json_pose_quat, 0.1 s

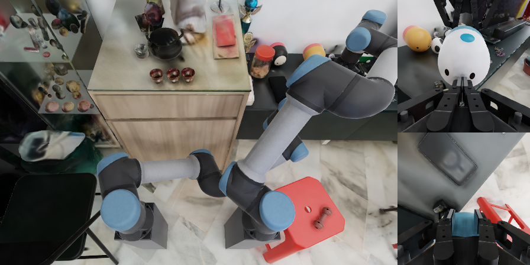R 622 -663 315, -15 2 -99, -78 -62 11, 30. L 529 -550 298, 56 -73 -40, -76 -65 11, 1. Camera -152 18 1104, 51 -2 -86, 0 -100 2
{"right": {"position": [0.622, -0.663, 0.315], "rotation": [0.025, 0.898, -0.434, -0.070], "gripper": 0.030}, "left": {"position": [0.529, -0.550, 0.298], "rotation": [0.271, 0.773, -0.322, 0.475], "gripper": 0.001}}

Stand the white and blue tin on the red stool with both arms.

{"right": {"position": [0.596, -0.662, 0.311], "rotation": [0.014, 0.884, -0.460, -0.081], "gripper": 0.031}, "left": {"position": [0.516, -0.552, 0.292], "rotation": [0.280, 0.764, -0.352, 0.463], "gripper": 0.000}}
